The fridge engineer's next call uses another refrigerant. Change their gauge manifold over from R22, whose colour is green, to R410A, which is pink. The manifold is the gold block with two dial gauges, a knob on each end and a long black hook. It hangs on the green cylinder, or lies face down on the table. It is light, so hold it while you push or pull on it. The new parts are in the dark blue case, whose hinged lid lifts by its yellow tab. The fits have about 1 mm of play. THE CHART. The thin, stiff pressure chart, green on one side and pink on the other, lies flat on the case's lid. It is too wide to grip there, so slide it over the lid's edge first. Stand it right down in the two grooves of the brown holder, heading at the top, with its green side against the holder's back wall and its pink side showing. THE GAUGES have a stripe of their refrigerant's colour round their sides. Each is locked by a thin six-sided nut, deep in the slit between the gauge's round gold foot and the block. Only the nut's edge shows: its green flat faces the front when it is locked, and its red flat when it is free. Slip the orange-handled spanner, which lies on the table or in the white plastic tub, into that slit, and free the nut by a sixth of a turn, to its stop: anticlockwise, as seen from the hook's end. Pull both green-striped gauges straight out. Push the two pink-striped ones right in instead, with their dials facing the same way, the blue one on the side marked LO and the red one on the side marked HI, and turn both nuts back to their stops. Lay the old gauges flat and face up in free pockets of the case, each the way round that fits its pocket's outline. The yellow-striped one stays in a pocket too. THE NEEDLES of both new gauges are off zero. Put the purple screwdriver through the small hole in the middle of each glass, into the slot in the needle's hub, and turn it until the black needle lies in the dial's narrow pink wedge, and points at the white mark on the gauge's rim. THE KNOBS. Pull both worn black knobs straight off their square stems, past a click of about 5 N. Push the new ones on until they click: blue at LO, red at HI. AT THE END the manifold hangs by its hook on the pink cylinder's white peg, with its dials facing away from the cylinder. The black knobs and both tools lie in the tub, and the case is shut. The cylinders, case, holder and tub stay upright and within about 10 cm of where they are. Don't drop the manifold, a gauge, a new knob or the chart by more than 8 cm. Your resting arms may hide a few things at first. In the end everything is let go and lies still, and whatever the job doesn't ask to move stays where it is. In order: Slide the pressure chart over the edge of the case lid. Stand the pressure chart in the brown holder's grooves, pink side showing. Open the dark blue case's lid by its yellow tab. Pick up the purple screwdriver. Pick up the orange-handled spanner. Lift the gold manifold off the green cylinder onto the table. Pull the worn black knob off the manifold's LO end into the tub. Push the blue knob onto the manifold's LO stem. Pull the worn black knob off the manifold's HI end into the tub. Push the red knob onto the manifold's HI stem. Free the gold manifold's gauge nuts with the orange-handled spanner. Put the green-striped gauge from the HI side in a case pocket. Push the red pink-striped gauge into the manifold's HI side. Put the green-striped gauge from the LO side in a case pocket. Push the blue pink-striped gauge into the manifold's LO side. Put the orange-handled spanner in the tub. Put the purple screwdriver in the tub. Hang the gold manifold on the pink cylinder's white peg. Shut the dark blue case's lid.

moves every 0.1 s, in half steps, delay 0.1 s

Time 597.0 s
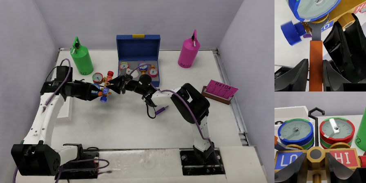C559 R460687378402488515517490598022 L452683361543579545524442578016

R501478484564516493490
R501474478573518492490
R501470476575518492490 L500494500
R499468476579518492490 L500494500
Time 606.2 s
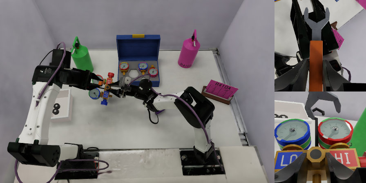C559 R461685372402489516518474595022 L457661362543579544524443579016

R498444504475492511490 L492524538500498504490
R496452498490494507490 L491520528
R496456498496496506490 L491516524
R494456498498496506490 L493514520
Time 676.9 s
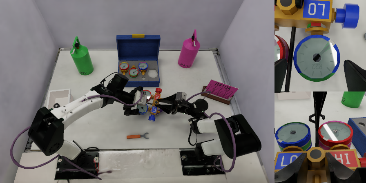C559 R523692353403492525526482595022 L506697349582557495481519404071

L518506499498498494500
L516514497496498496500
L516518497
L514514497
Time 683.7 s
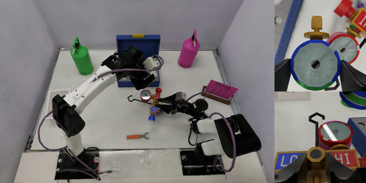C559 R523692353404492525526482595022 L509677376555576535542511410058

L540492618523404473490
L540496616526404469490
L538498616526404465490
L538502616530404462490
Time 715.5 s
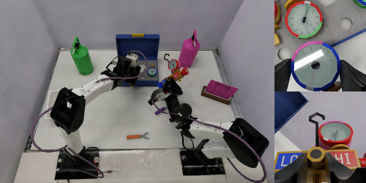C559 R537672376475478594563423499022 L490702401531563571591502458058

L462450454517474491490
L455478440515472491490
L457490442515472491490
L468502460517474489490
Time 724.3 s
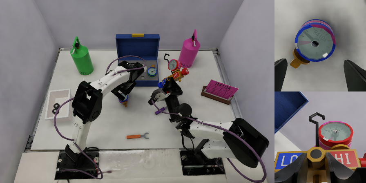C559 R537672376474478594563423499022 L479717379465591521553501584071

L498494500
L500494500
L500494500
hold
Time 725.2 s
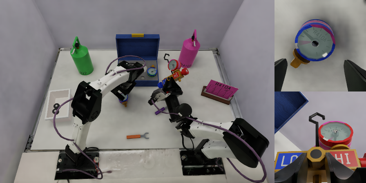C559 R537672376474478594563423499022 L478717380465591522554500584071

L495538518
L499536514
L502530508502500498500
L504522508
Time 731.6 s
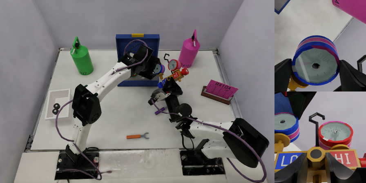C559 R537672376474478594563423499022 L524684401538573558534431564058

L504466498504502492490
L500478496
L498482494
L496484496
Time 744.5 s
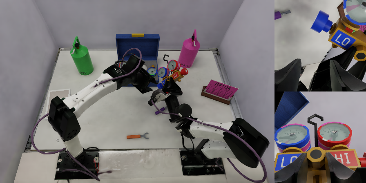C559 R537672375474478594563422499022 L517680369552576540559435547035

L425508512572548510500
L427508512574548506500
L433510512576546504500
L439512513578546504500
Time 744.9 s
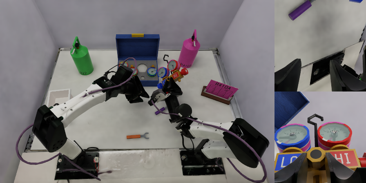C559 R537672375474478594563422499022 L507688357561573532573433513035

L445516513578546504500
L451518511578546504500
L457520514578544502500
L461522512576544500500
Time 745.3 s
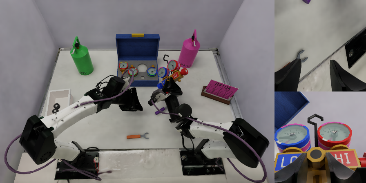C559 R537672375474478594563422499022 L501695346569568526572436473035

L469524510576544500500
L477522509576544498500
L486524507578544498500
L494524504578544496500
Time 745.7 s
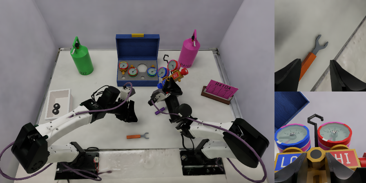C559 R537672375474478594563422499022 L496703336575563517559447439035

L498522506579544492500
L502522508577542488500
L503520510577542484500
L508520506577542482500
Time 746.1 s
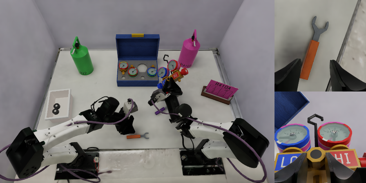C559 R537672375474478594563422499022 L495711325580560506533464413035

L506524504571538482500
L504530500567534484500
L505514522553516485500
L508496544541500484500
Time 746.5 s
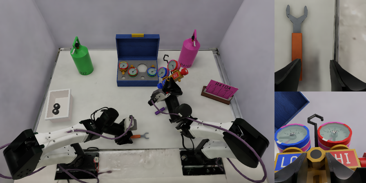C559 R537672375474478594563422499022 L494719314582557493503484401035

L513478565531488484500
L512476567525482485500
L509480563521480487500
L507482562521478489500
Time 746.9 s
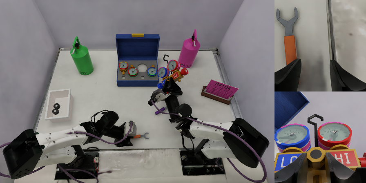C559 R537672375474478594563422499022 L494720313583555491496490401035

L505484558519480489500
L505486548516482493500
L506488534512488495500
L507490520508492496500
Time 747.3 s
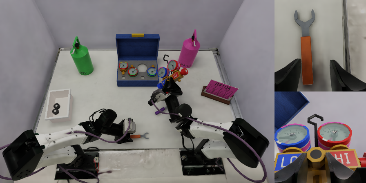C559 R537672375474478594563422499022 L495719319585552499502496400035

L505492512504496496500
L502496504
hold
hold
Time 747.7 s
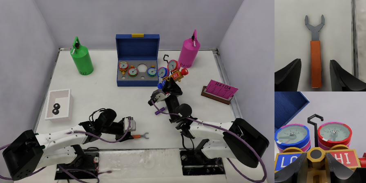C559 R537672375474478594563422499022 L495717321586551504504500400035

L498502496
L498504496
L498504496
L498502496
L498502496
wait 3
L512514507502494496500
L521526513504490492500
L523526515504488492500
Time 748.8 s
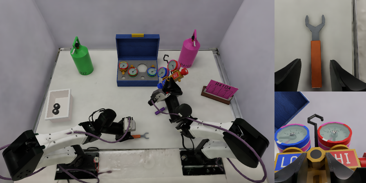C559 R537672375474478594563422499022 L495718321586550504505500400035

L523524513504490494500
L525508513509494490500
L523508511506496492500
L518514507504496496500
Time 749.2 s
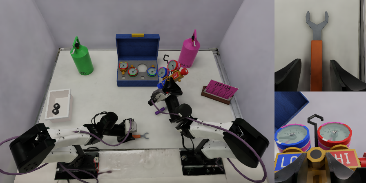C559 R537672375474478594563423499022 L497724322586550507509499400035

L516510505
L514510505
L512512503502498498500
L510510505
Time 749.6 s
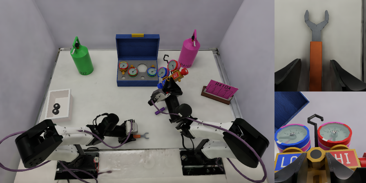C559 R537672375474478594563423499022 L498727322586550507509499400035

L508508502502498500500
L504506498500500502500
L504504498
L502504498
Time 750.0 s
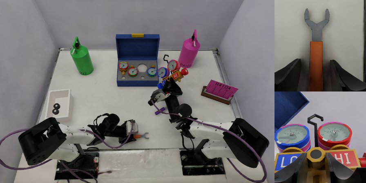C559 R537672375474478594563423499022 L498728322586550507509499400035

L502504498
L504504498
L502504498
L502504498
L502504500500498502466
L502502500500498502466
L502502502502498500478
L502500502502498500486
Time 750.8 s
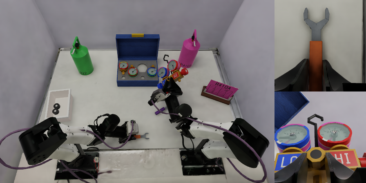C559 R537672375474478594563423499022 L498729321586551507509499400016

L502500502500498500486
L500500502500498500486
hold
hold
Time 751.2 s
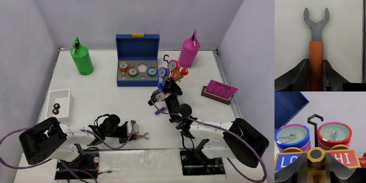C559 R537672375474478594563422499022 L498729321586551508509499400016

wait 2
L492480498496500506490
L484458491489498509490
L472428501475484511490
L463404512466472506490
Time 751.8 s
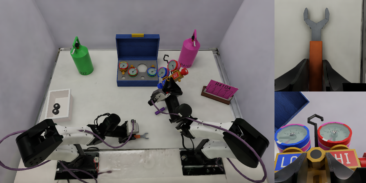C559 R537672375474478594563422499022 L498726321585553507511497401016

L449410523452458507490
L436428527441450509490
L433440518433448508490
L435438513432448504490
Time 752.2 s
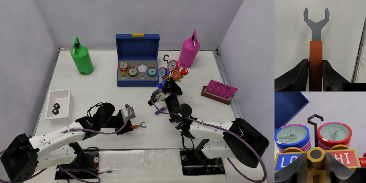C559 R537672375474478594563422499022 L492710329582554518533482407016

L441428511434448498490
L445422511436448495490
R498496500502498500490 L449420513438448491490
R494494500 L451420513441448487490
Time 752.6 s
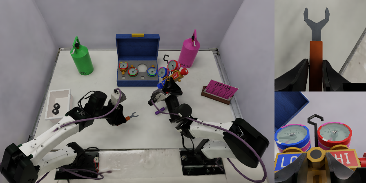C559 R537672375474478594563422499022 L483699336575560528558460429016

R460492496506484496490 L453420514441448483490
R428492496510472493490 L455422512441448483490
R404492497515462489490 L457420514441446479490
R384480492519456489490 L457418514443446477490
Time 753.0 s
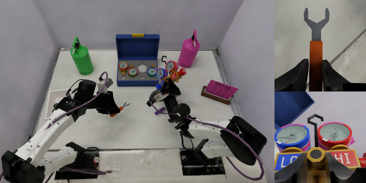C559 R533676376469481593560420503022 L475687344569563536573443462016

R380468488524454491490 L457418514445446475490
R383458486526456493490 L459418514445446473490
R387458486528458496490 L461418514445448471490
R391460484526458495490 L461416514446448469490
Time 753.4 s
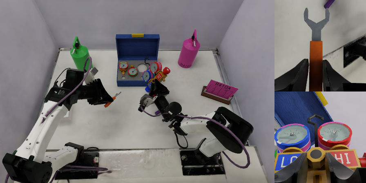C559 R517679376450483585551415513022 L467675351562566543573432499016

R391460482526458495490 L461416514446448467490
R391462482526460495490 L461414514448446465490
R391462482528460497490 L461412520452448463490
R391464480528460497490 L461410526456448462490
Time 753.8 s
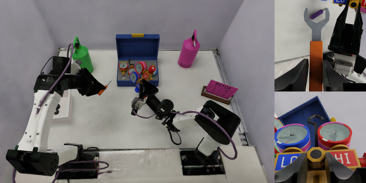C559 R501681376434483573542411517022 L459663358556568547559427534016

R393464480528462497490 L474440537468462468490
R395462478528462497490 L490474540479476475490
R393460478528462499490 L505496518485492483490
R393466478528462497490 L508494502493498488490
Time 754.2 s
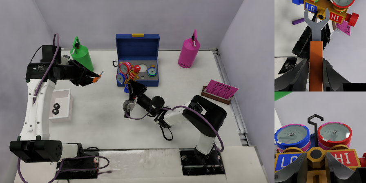C559 R486682376422482559534408518022 L453656366553569549542428556016

R395472478526464497490 L508486494499502490490
R395478478526464495490 L507482490503504490490
R399478483524468497490 L507482490503504490490
R403476487524470497490 L507480490502504492490
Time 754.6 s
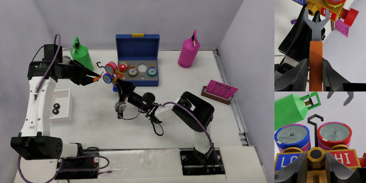C559 R470682376412480544529406515022 L453657367553570548540430559016

R433474488520480501490 L507482490502504492490
R463472486514488503490 L504486492502502494490
R487474485510494503490 L502490492
R493470488510496505490 L500494494
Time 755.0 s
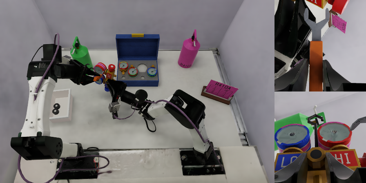C559 R461683376408480534526404513022 L454655366556568547538428558016

R495468490510498507490 L500496494
R497466490510498507490 L500498496
R497468490510498507490
R498468492508498506490
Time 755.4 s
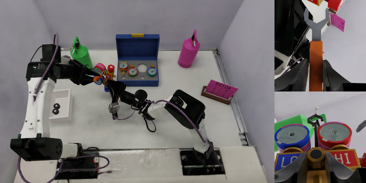C559 R460683375408481533525404512022 L454654366557567548538427557016

R500472496506500506490
R502476498504500506490
R504478498504500506490
R504480498504500506490
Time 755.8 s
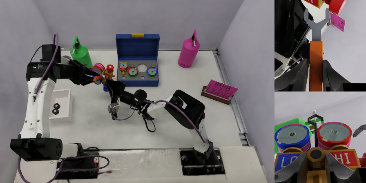C559 R459681375408479532525404511022 L454654366557567548537427557016

R504484500
R504488500
R502492500
R502496500
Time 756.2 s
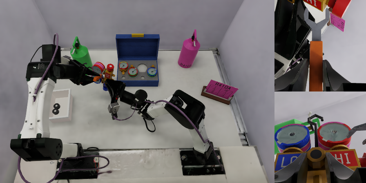C559 R459680375408477532527404510022 L454654366557567548537427558016

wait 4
L499506510502502502490
L499510520506502500490
L499514526
L498520532
L499518528
L499518526
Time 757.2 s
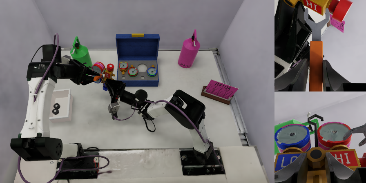C559 R460679374408476531528404509022 L454655367557567548537427557016

L499516524
L503516520502500500490
L505516518
L507516518
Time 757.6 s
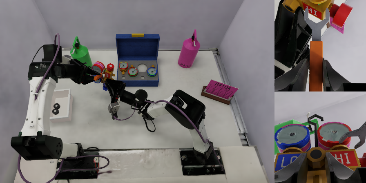C559 R460679374408476531528404509022 L454656368557566549537426556016

L507514516
L507516518
L507520520
L505518518
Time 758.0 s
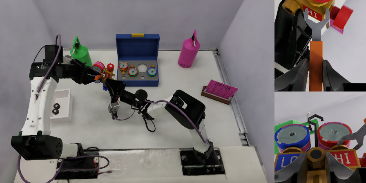C559 R460679374408476531528404509022 L455657369557566549537426557016

L503514518
L503512516
L503510514
L503512514
